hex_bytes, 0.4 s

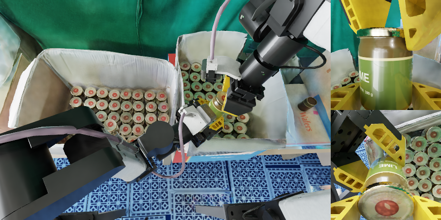R 161 375 222, -27 96 -11, 20 17 96, 48. L 140 427 215, 83 -4 56, 56 5 -83, 48. Camera 888, 3 89 46, 100 -3 0

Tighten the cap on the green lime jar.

8057F57FC7FC80BA938DB8008058027F78007F4F86
